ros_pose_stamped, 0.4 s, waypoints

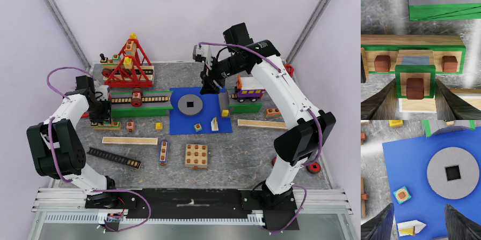R 354 -54 274, 12 77 -63, 99 -16 -2, 45. L 327 371 70, 34 0 -94, -1 -100 0, 31. Camera -110 4 850, 49 3 -87, 1 -100 -3
right_pose: {position: {x: 0.3540, y: -0.0540, z: 0.2737}, orientation: {x: -0.690, y: -0.581, z: -0.325, w: 0.285}}
right_gripper: {position: 0.0454}
left_pose: {position: {x: 0.3271, y: 0.3708, z: 0.0696}, orientation: {x: -0.985, y: 0.007, z: -0.173, w: 0.001}}
left_gripper: {position: 0.0312}

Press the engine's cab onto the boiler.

right_pose: {position: {x: 0.3540, y: -0.0538, z: 0.2736}, orientation: {x: -0.689, y: -0.581, z: -0.325, w: 0.285}}
right_gripper: {position: 0.0456}
left_pose: {position: {x: 0.3155, y: 0.3698, z: 0.0553}, orientation: {x: -0.990, y: 0.004, z: -0.143, w: -0.007}}
left_gripper: {position: 0.0177}
